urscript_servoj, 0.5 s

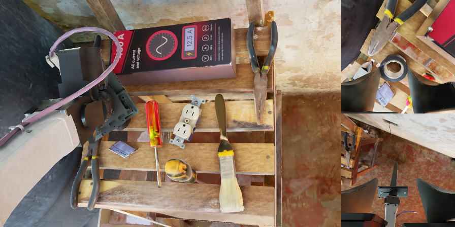R joints -10 85 110 -88 -5 -9, 271 -349 316, 44 0 -90, 0 -100 -1, 87. L joints -16 91 43 -17 -18 -27, 306 261 24, 47 18 -86, 28 -96 -5, 55. Camera 6 12 685, 37 19 -91, -25 -92 -29
servoj([-0.1807, 1.4922, 1.9126, -1.5373, -0.0850, -0.1517]) # right
rq_move(0) # right
servoj([-0.2781, 1.5879, 0.7572, -0.2978, -0.3092, -0.4704]) # left
rq_move(94) # left

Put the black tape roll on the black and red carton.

servoj([-0.3300, 1.5903, 1.1413, -0.5976, -0.3390, -0.5171]) # left
rq_move(215) # left
